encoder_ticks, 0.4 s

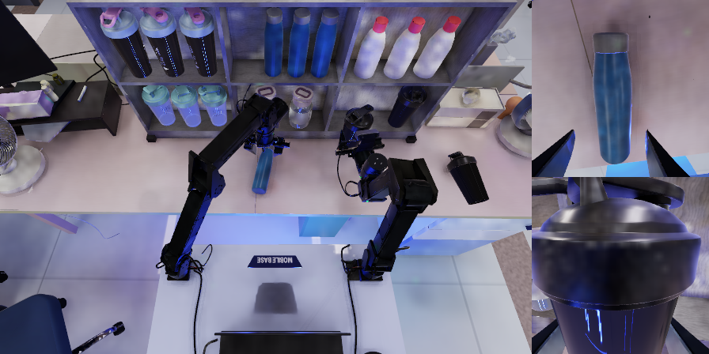R joints -2 108 31 82 -9 0, 455 -285 138, 99 15 4, 15 -99 -1, 79. L joints -36 135 137 -87 -3 -25, 379 34 113, 3 -1 -100, -19 -98 0, 62. Camera -162 25 952, 47 1 -88, 0 -100 -1
2030,3275,2402,2982,1940,2052,79,1641,3586,3604,1054,2018,1762,62

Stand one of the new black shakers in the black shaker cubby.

2032,3272,2403,3000,1934,2051,38,1642,3584,3593,1047,2021,1761,62
